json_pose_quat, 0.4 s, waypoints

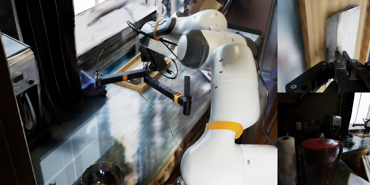R 839 26 51, 39 35 -85, 60 61 52, 8. Camera -515 335 862, 81 -17 -56, -20 -98 0
{"arm": {"position": [0.839, 0.026, 0.051], "rotation": [0.120, 0.369, 0.889, 0.245], "gripper": 0.008}}

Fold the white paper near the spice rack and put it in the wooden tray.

{"arm": {"position": [0.838, 0.024, 0.046], "rotation": [0.119, 0.369, 0.889, 0.244], "gripper": 0.044}}
